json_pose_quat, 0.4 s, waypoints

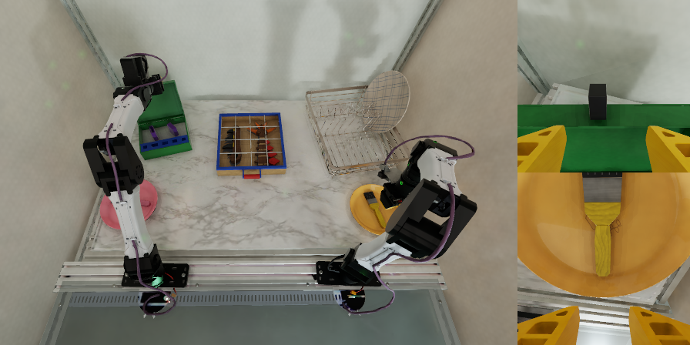R 195 -457 115, -17 -3 -99, 18 -98 0, 32. L 645 392 218, 84 21 -50, 25 -97 2, 52. Camera -116 -2 854, 51 -2 -86, -1 -100 2
{"right": {"position": [0.195, -0.457, 0.115], "rotation": [0.007, 0.992, 0.091, -0.086], "gripper": 0.032}, "left": {"position": [0.645, 0.392, 0.218], "rotation": [0.056, -0.857, -0.114, -0.499], "gripper": 0.052}}

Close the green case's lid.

{"right": {"position": [0.194, -0.455, 0.118], "rotation": [0.005, 0.992, 0.090, -0.083]}, "left": {"position": [0.642, 0.397, 0.223], "rotation": [0.068, -0.855, -0.120, -0.500], "gripper": 0.051}}
